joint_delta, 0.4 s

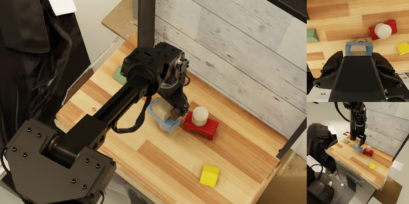R joints 10 6 24 2 60 14, 290 48 95, 0 0 -100, -10 -99 0, 56. Camera 11 -147 849, 32 25 -91, 62 -79 0

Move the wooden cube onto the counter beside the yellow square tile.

R499528505502485498500
